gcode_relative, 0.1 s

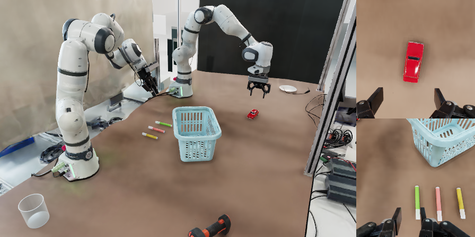R 53 45 212, 52 2 -85, 5 -100 1, 34. L 592 463 145, 0 -1 -100, -100 -2 0, 80. Camera 882 -1126 857, -43 75 -50, 87 49 0

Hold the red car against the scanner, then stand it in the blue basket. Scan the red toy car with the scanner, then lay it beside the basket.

T1 G91 G1 X3.7 Y0.3 Z7.9 A-0.4 B0.1 C0.2 S33.5
T2 G91 G1 X0.1 Y0.1 Z-1.6 A-0.2 B-0.1 C-0.5 S80.1
